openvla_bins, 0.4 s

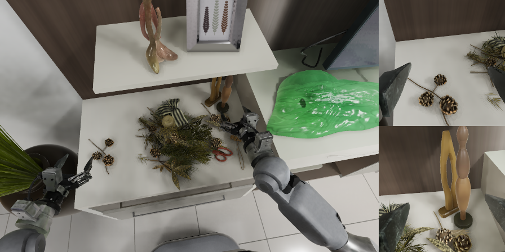R 162 -62 792, -23 -67 70, 97 -21 12, 88. L -378 105 717, 10 -66 74, 99 9 -5, 87. Camera 902, 0 -48 -88

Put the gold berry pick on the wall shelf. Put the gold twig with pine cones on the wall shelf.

150 169 170 99 144 151 255 127 117 190 89 128 137 194
